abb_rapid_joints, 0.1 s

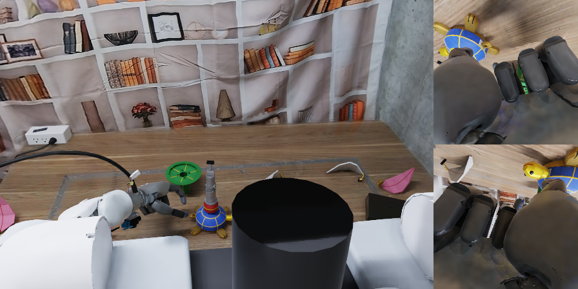R joints -76 -33 -31 -115 -59 -22 -17, 465 -69 72, 52 40 -75, -85 21 -48, 40, tips -35 -148 228, -31 -195 229, -7 -148 128, 12 -151 122, 32 -151 116. L joints 50 56 35 -114 14 18 -13, 504 96 71, -4 -57 -82, 99 11 -12, 44, tips -45 142 233, -45 195 233, -12 147 136, 10 150 133, 29 151 125. Camera -204 71 813, 80 -8 -59, -10 -99 0
T_ROB_R: MoveAbsJ [-75.8,-32.8,-31.3,-114.7,-59.0,-22.3,-17.0], vmax, fine, tool0;
T_ROB_R: g_MoveTo 40.5;
T_ROB_R: Set_thumb [-34.8,-147.6,228.2];
T_ROB_R: Set_index [-31.1,-194.5,228.7];
T_ROB_R: Set_middle [-6.5,-147.9,127.6];
T_ROB_R: Set_ring [12.4,-150.9,121.7];
T_ROB_R: Set_little [31.7,-150.8,115.8];
T_ROB_L: MoveAbsJ [49.6,56.1,34.7,-114.0,13.5,17.9,-12.8], vmax, fine, tool0;
T_ROB_L: g_MoveTo 43.7;
T_ROB_L: Set_thumb [-44.8,142.3,232.6];
T_ROB_L: Set_index [-44.8,194.8,232.6];
T_ROB_L: Set_middle [-12.4,146.9,136.0];
T_ROB_L: Set_ring [10.1,149.5,132.7];
T_ROB_L: Set_little [28.7,151.4,125.1];

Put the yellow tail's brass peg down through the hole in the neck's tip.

T_ROB_R: MoveAbsJ [-75.5,-36.1,-30.2,-116.0,-57.7,-19.6,-14.7], vmax, fine, tool0;
T_ROB_R: g_MoveTo 30.1;
T_ROB_R: Set_thumb [-33.7,-150.0,227.6];
T_ROB_R: Set_index [-30.5,-192.9,228.3];
T_ROB_L: g_MoveTo 46.4;
T_ROB_L: Set_thumb [-44.5,142.9,232.4];
